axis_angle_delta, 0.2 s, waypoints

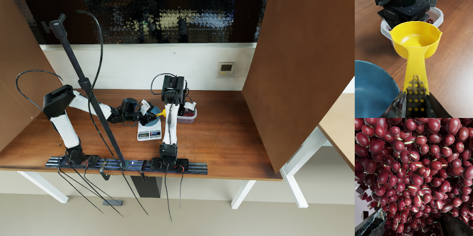R 400 -289 40, 1 1 -100, -100 10 -1, 45. L 258 -136 143, 50 -72 -48, -83 -56 -1, 18. Camera -454 -335 817, 72 6 -69, 6 -100 -2

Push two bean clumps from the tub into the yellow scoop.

right position: -1.1 -1.5 -1.1; rotation: -0.97 0.24 0.04 11.7; gripper: 4.6
left position: 0.0 0.0 0.0; rotation: -0.11 -0.68 -0.73 0.1; gripper: 0.3
